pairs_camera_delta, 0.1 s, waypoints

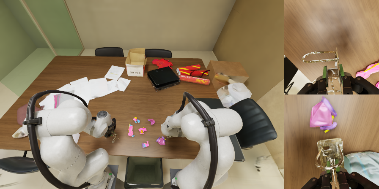R 275 351 1116, 1 64 77, -29 -73 62, 12. L -270 355 1105, 1 64 77, 48 -68 55, 27. Camera 1187, -1 -64 -77

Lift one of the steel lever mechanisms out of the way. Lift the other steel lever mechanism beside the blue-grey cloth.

R: position x=+122 y=+51 z=-13 rotation rx=+0.2 ry=-4.7 rz=-5.7 grip=-12 | L: position x=-123 y=+6 z=+30 rotation rx=+0.2 ry=+7.0 rz=+8.5 grip=-27
